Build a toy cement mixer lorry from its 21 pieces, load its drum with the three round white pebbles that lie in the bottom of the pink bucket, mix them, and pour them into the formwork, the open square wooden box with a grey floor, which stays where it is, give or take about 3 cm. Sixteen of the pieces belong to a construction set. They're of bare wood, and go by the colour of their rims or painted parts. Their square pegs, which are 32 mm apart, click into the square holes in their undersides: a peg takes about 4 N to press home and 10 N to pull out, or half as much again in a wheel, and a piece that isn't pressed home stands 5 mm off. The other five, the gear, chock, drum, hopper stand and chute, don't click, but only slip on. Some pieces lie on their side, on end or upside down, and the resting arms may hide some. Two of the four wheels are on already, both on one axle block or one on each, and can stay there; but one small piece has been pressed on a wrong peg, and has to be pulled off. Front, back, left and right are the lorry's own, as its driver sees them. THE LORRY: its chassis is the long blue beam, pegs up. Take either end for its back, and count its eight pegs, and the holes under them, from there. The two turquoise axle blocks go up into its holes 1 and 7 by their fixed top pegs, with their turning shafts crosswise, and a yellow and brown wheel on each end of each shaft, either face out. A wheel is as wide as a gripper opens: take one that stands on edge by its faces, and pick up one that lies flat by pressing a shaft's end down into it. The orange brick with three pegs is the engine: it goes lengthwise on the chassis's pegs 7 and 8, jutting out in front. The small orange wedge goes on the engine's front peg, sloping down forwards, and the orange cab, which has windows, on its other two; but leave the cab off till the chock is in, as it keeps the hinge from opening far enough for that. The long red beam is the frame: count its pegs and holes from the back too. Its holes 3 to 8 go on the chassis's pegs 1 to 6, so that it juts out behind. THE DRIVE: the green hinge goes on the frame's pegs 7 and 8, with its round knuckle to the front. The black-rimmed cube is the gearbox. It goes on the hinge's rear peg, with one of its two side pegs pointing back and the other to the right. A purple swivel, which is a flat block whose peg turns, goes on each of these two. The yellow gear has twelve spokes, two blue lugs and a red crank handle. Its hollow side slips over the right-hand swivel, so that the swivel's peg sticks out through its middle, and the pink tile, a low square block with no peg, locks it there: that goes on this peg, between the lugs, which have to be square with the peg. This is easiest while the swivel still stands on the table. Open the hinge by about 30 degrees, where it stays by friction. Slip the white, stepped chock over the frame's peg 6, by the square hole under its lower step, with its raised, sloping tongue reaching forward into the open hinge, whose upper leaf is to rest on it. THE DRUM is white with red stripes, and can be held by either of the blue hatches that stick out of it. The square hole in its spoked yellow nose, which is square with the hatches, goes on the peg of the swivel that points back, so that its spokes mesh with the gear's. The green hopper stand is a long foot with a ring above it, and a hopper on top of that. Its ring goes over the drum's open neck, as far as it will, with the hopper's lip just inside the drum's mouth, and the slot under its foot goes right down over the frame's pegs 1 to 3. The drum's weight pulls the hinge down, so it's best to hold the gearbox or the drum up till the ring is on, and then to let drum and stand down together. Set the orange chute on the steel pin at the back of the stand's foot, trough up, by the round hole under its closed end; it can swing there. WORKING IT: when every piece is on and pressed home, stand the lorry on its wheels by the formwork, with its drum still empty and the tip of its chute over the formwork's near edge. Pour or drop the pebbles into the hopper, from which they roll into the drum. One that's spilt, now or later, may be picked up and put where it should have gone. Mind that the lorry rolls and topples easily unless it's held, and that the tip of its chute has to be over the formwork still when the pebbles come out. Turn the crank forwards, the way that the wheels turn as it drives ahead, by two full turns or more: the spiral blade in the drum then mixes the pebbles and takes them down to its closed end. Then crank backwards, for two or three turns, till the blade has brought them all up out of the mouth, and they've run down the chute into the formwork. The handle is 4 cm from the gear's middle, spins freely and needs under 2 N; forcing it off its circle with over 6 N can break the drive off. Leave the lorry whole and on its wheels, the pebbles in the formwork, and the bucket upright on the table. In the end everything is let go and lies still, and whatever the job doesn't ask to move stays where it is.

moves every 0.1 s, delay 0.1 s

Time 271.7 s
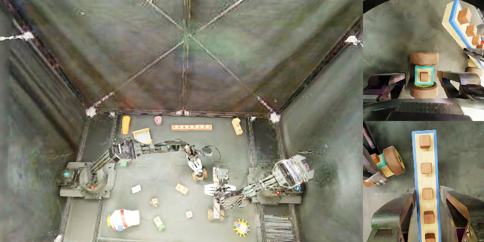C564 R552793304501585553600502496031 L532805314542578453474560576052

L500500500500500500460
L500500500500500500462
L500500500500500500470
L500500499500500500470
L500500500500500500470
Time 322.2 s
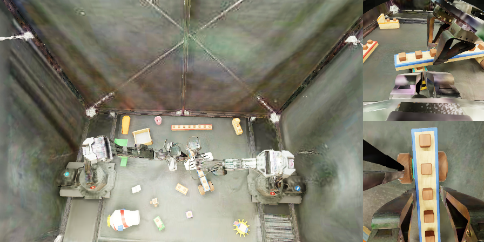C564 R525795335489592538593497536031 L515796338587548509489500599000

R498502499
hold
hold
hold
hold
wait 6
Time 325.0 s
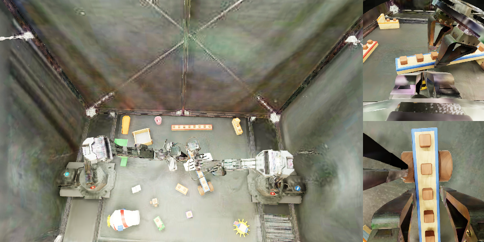C564 R524796334488592538593497537031 L515796338587548509489500599000

R501502500
R501502500
R501502500
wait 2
R502501500
R503500501499500500490
R502501502498500500490
R502502501
R502503500497500499490
R501503501497501499490
R502504500
R501503501
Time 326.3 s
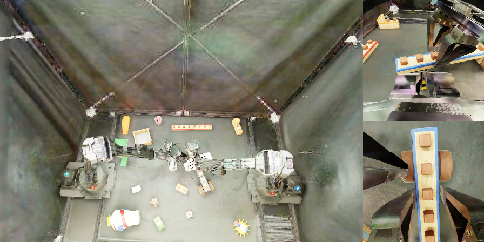C564 R524796334489593536592496539031 L515796338587548509489500599000

R501503501
R501503501
R501503500
R501503501
R501503501
R501504500
R501500500
R500497499
R501496500498502500490
R501492502498504501490
R500491502498504502490
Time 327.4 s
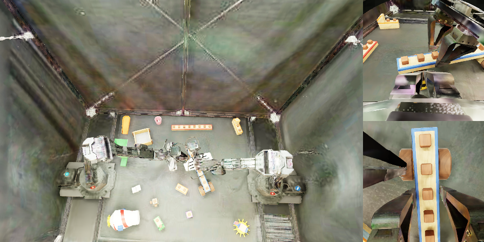C564 R524796333490593535593496538031 L515796338587548509489500599000

R500490504498505503490
R500492505498504502490
R500494505499503502490
R500494507500503502490
R500494507500503502490
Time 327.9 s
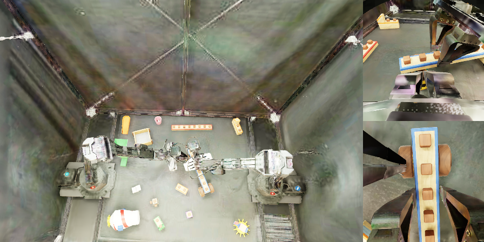C564 R525796333491594533593496536031 L515796338587548509489500599000

R500494507500502502490
R500494507500503502490
R500494507500503502490
R500494507500502502490
R500494507500502502490
R501495506
R500495503
R500496501
R497498496
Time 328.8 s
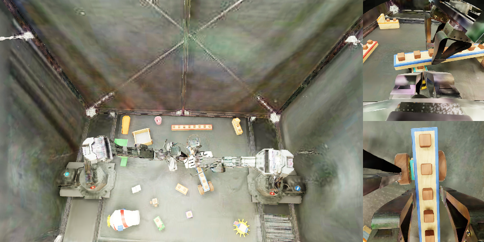C564 R525795336492594533595497532031 L515796338587548509489500599000

R497498495
R498500495
R498500496
R499500497
hold
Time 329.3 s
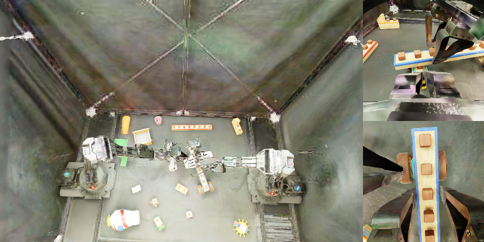C564 R525795335491594533594497533031 L515796338587548509489500599000

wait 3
R499501498
R498501496500499501490
R498501496
R499501497
R501502499
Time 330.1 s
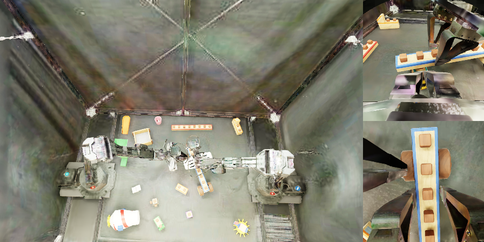C564 R524795333489594533594499535031 L515796338587548509489500599000

R501502500
R501502500
R502502501
R501502500
R501502500
R502502501
R501502500
R501502500
R502502501
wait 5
R501502500
R501503500
R500503500500499499490
R500502501
R500502501
R500502500
R500502499
R500502499
R500502500
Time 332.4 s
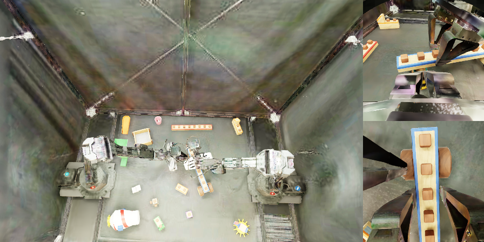C564 R524795333489594533594499534031 L515796338587548509489500599000

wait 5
R500500500
R500501501500500499490
R500502500
R500502500
R499501501
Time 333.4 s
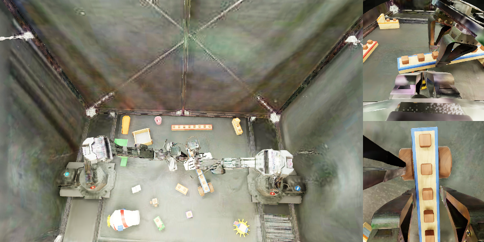C564 R524797333491594533594497535031 L515796338587548509489500599000

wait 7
R499500500
R498500501
R499501501501500500490
hold
R499500501501499500490
hold
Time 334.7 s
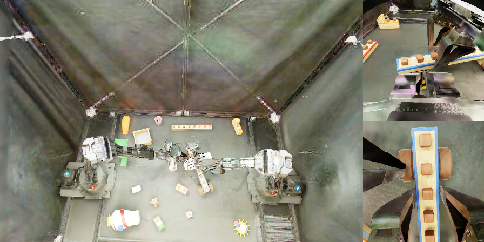C564 R524797334491594534593496536031 L515796338587548509489500599000

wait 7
R500501501499501500490
R499501502498501500490
R500503502497501501490
R501505500497502501490
R503506500497502500490
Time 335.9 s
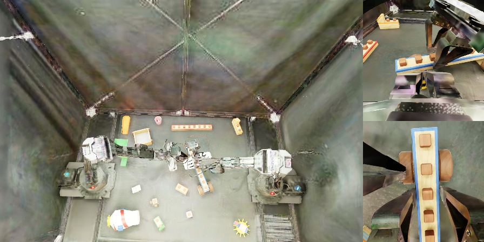C564 R524797335491594533594497535031 L515796338587548509489500599000

R503507498497501500490
R504509498
R505511498
R500500500500500500490
R500500500 L500500498
